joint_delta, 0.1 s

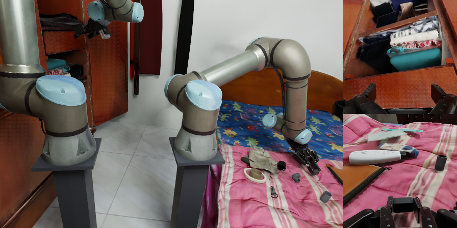R joints 14 -23 86 -139 -150 -73, 58 -840 31, -87 -8 -48, -10 100 1, 35. L joints 64 -84 107 -126 -36 -74, 633 290 508, 46 68 -57, -83 56 0, 88. Camera -568 8 591, 90 -19 -40, -17 -98 8

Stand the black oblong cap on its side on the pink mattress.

R501500499499499499465 L500500500500500500499
